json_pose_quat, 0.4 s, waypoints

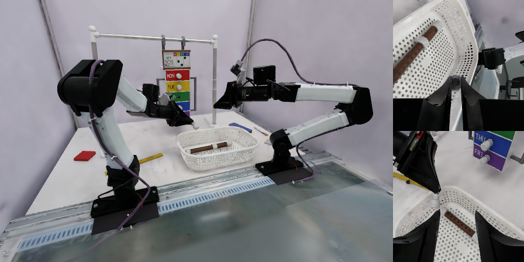R 175 -93 252, 73 67 -14, 67 -74 -7, 44. L 220 24 174, 22 -93 -28, -40 -35 85, 9. Camera -499 243 456, 86 -30 -40, -33 -94 0
{"right": {"position": [0.175, -0.093, 0.252], "rotation": [0.261, -0.711, -0.249, -0.604], "gripper": 0.044}, "left": {"position": [0.220, 0.024, 0.174], "rotation": [0.562, 0.793, -0.103, 0.213], "gripper": 0.009}}

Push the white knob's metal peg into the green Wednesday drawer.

{"right": {"position": [0.175, -0.093, 0.251]}, "left": {"position": [0.228, -0.021, 0.233], "rotation": [0.638, 0.750, 0.063, 0.164], "gripper": 0.000}}
